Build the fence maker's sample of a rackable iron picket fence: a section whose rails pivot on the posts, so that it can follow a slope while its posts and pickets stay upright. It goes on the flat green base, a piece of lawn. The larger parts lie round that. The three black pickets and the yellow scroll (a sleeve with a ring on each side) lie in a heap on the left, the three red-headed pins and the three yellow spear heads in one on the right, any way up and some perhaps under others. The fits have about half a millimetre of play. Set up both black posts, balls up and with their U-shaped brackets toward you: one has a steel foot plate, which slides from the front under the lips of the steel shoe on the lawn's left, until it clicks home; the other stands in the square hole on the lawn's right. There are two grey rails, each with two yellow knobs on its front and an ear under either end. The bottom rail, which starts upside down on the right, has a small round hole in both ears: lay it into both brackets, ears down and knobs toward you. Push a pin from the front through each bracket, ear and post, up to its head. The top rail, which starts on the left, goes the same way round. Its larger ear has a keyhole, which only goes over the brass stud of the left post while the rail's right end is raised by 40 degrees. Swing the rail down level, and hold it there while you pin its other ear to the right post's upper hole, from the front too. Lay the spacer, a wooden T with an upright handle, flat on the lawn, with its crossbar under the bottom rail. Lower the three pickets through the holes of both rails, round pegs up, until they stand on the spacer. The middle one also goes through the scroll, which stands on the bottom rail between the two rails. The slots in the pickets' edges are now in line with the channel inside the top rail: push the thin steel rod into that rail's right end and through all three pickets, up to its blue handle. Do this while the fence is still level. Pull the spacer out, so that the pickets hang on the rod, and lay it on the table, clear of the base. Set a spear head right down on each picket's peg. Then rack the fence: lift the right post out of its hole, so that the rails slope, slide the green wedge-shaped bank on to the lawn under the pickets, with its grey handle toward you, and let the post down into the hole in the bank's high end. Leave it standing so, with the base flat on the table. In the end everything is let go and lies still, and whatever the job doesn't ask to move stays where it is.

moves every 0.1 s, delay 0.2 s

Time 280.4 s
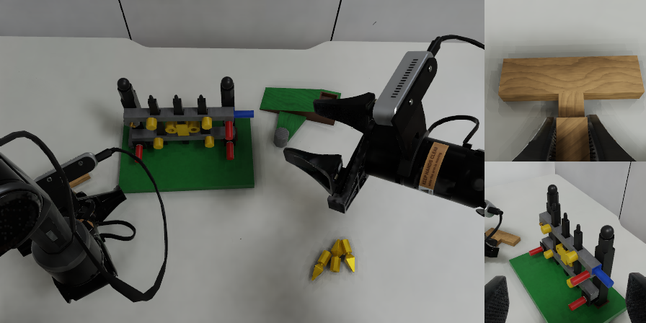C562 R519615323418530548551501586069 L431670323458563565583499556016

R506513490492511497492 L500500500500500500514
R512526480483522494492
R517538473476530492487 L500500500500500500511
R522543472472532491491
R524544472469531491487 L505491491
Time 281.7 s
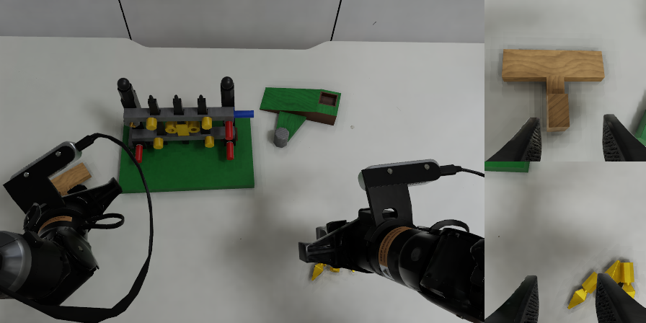C562 R532645301476588540597520514032 L437655318473573563580481556036

R512531480470525485500 L509457496505518473507
R509529488480517489500 L511456496509522480510
R506525495490509494500 L512455496512525485507
R504515500496504497500 L513453496515527490510
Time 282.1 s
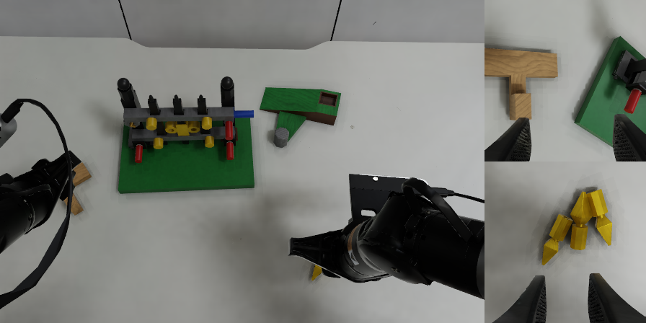C562 R535655294498599511599504485024 L437640318505574567573451548049

R501506502 L514450498518527492508
R502503501 L515446500520528493510
R502502500 L514445501522530496507
R502501500 L514454499519526497506
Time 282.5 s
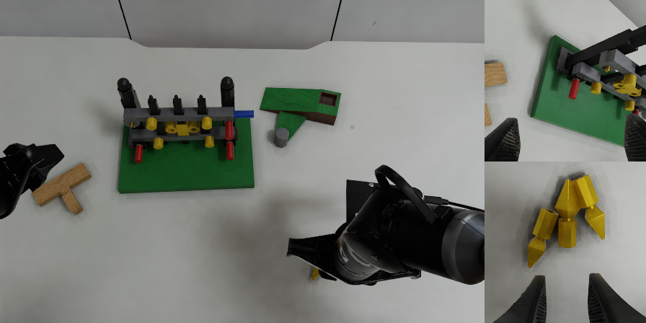C562 R536659293502600505598499480024 L437626318531561573575437521062

R502501500 L512465498515521498500
L510480497509513499500
L507489497505508499500
L506494498502505499500
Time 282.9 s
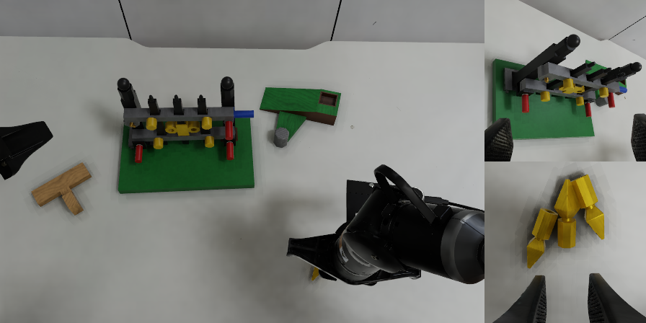C562 R536660293502600505598499480024 L439613318550547573574434492069

L505496499502504499500
L505496499502503499500
L504496499502503499500
L504496499
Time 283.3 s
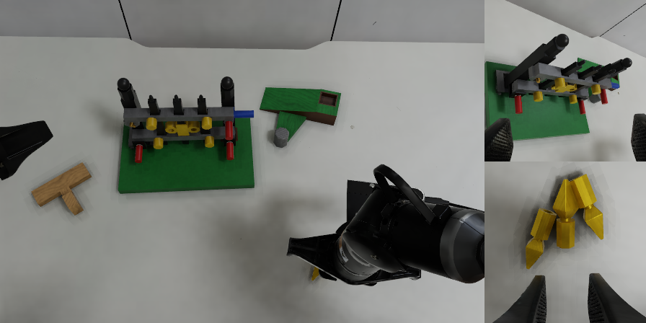C562 R536660293502600505598499479024 L440612318552545572574434488069

L502497500
L501498500
hold
hold
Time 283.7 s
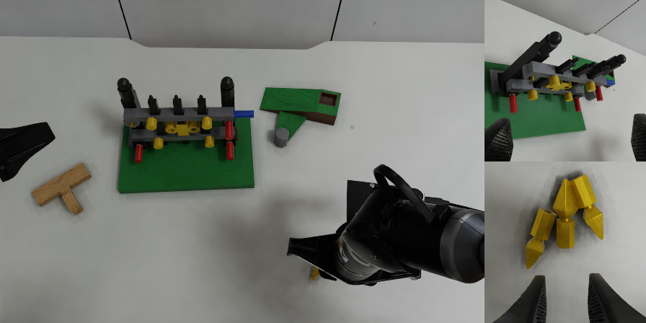C562 R536660293502600505598499479024 L441612318555544571573434485069

hold
hold
hold
R500511498
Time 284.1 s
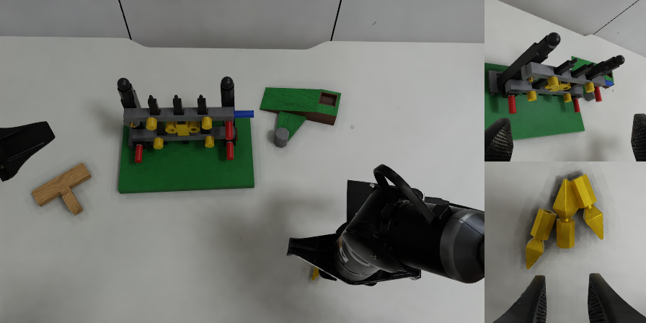C562 R536660293502600505598499479024 L441611318555544571573434485069

R500522495
R500520495
R500520495
R500519495
R500516495
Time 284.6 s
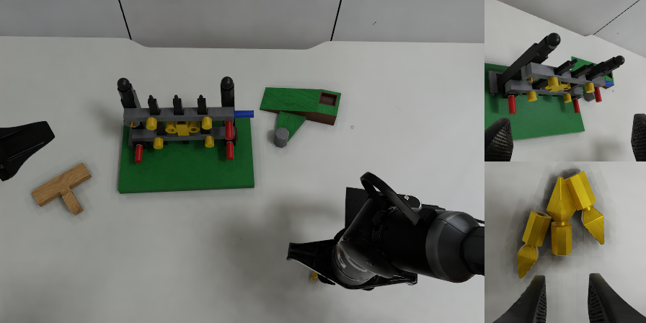C562 R536665293503600505597498478024 L441611318555544571573433485069

R500515496
R500513497
R501512497
R502509499
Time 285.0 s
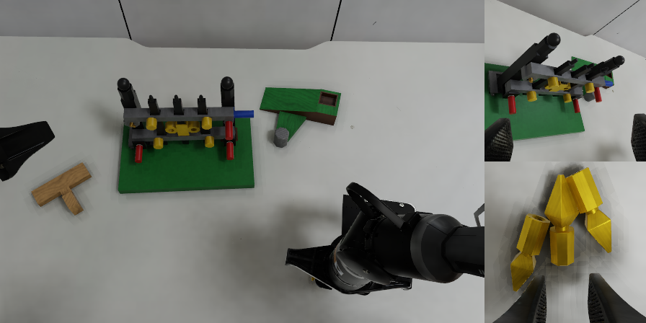C562 R536670293503600505597498477024 L441611318555544571573433485069

R502506502
R502504502
R502502504
R501501507
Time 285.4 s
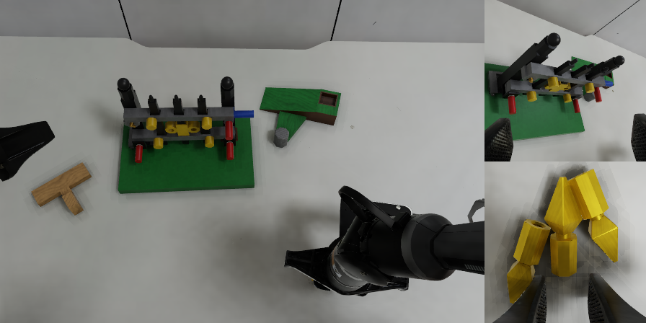C562 R536672293503600505597498478024 L441611318555544571573433485069

R500500507
R499500504
hold
hold
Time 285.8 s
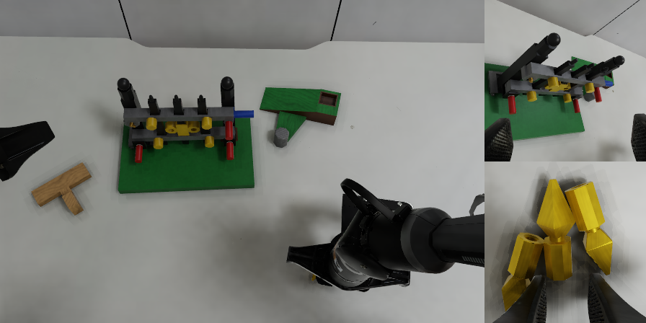C562 R537673294503600505597498478024 L441611318555544571573433485069

hold
R498500501501499500506
R497500501500500500506
R496500501500500500509
R496500501500500500506
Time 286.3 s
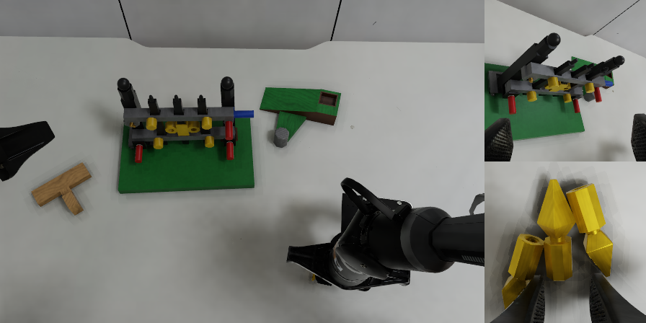C562 R537673295503600505598498478027 L441611318555544571573433485069

R496500499500501500509
R496500498499501500507
R497500498
R498500498
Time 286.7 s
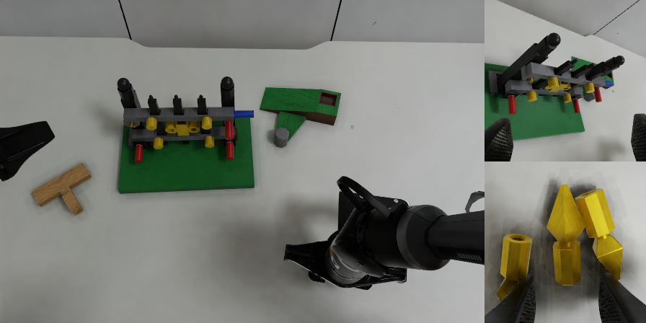C562 R536673295503600505598498479038 L441611318555544571573433485069

R498500498
R499500498
R499500498
hold
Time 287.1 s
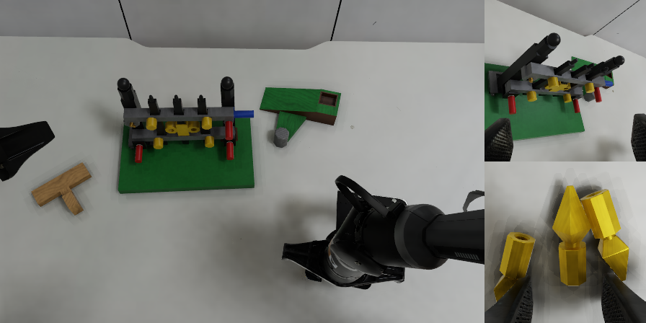C562 R535673296503600505598499478040 L441611318555544571573433485069

hold
hold
hold
hold
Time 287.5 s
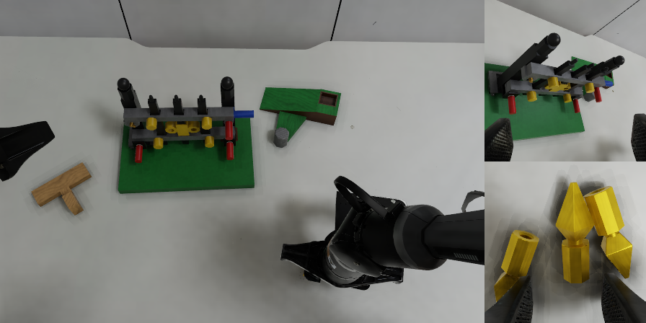C562 R535673295502600505598499478040 L441611318555544571573433485069

R503500502496499500488
R504499504492499501488
R504499507488498502490
R505499507486497503495
R504499506486497503500
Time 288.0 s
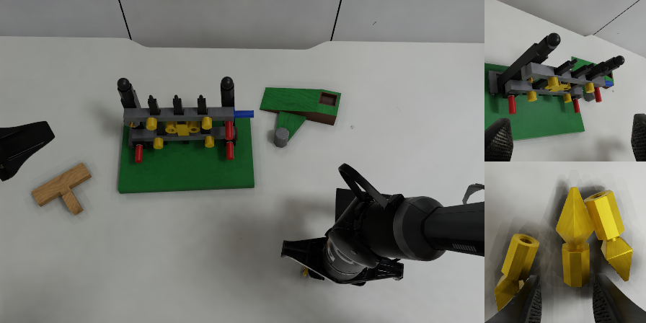C562 R535673296502600500598498478029 L441611318555544571573433485069

R504499506486496503500
R503500504490497502500
R503500504490497502500
R504499504489498502500
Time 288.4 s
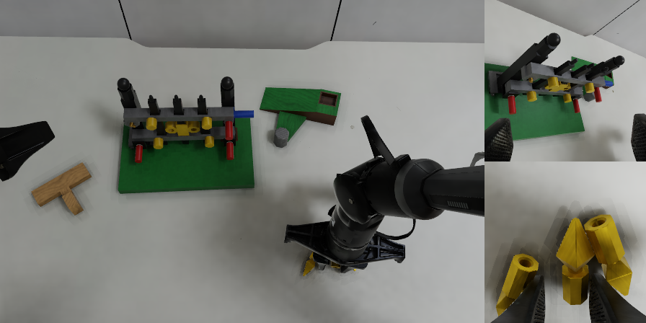C562 R536673299499599485598498481025 L441611318555544571573433485069

R503499504491498502500
R503499502495499502500
R502499500
hold
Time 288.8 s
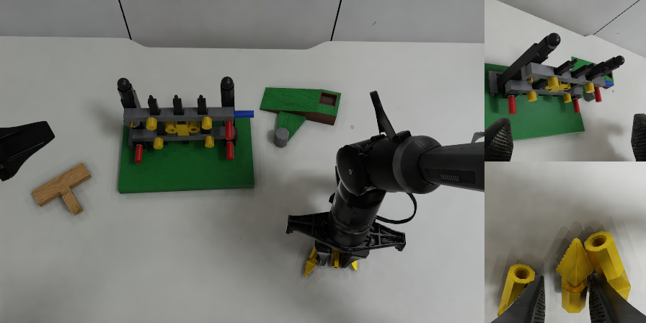C562 R536673300497597474598498483025 L441611318555544571573433485069

hold
hold
hold
hold
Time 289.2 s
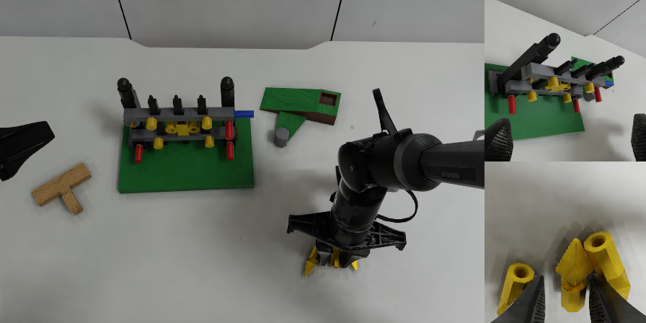C562 R536673300496596473599499483025 L441611318555544571573433485069

hold
hold
hold
R500500500500500500481
R500501500500500500481
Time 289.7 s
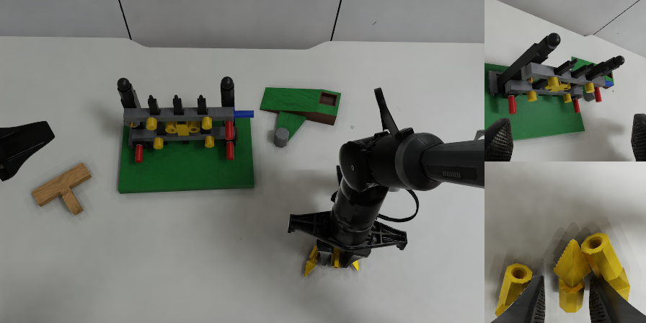C562 R537673300496596473599499483025 L441611318555544571573433485069

R500501500500500500492
R500500500500500500493
R500500500500500500493
R500501500500500500493
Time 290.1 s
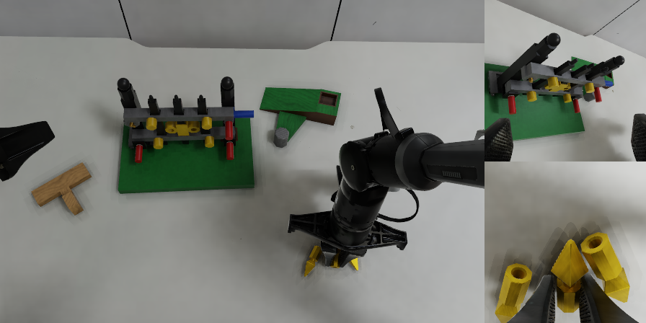C562 R537673300496596473599499483013 L441611318555544571573433485069

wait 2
R500492500
R501483499
R496472503504498503490
R491464509509497506490
R481465518516494510490
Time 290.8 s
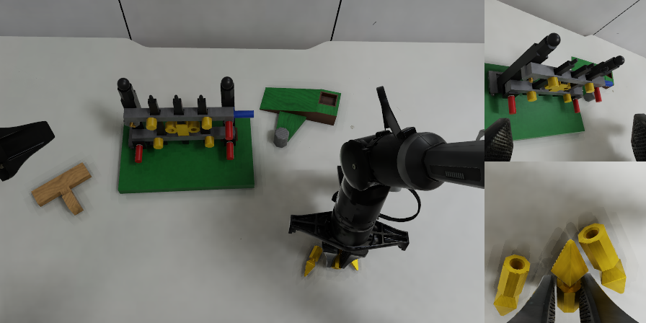C562 R537669299496596473599499483013 L441611318555544571573433485069

R473469523522491514490
R465471528527488517490
R461471532530487518490
R459470534532486517490
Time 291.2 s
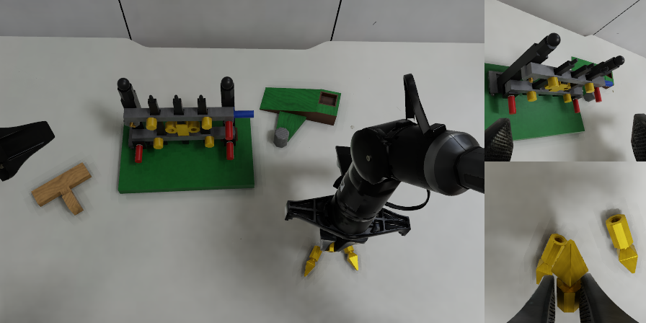C562 R532660304487598487599512490013 L441611318555544571573433485069

R458468535533486515490
R456466537534486514490
R455464538535487513490
R453461539536488511490
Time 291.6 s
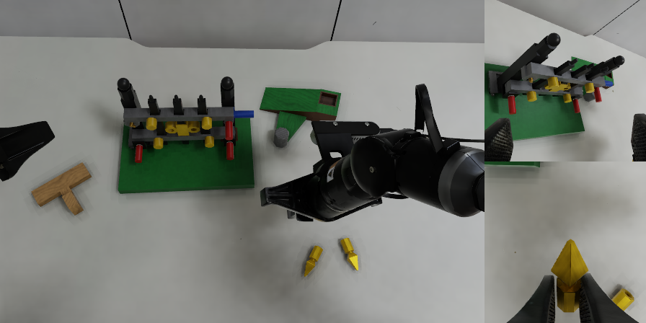C562 R519651314469594515595529513013 L441611318555544571573433485069

R452458541537489510490
R451456542538491508490
R450455545538492506490
R449455545538495504490
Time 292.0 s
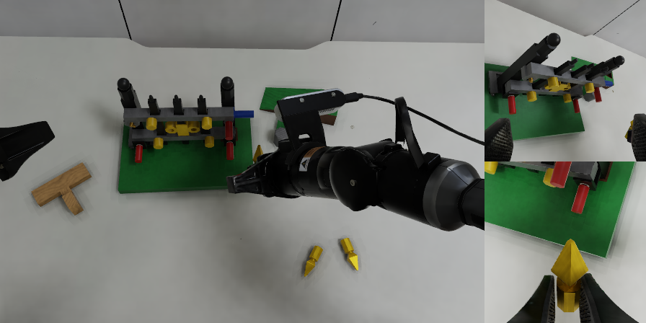C562 R504641325455579542588530537013 L441611318555544571573433485069

R450455544539498503490
R452456543539501502490
R454457542538503501490
R468476530527503501490
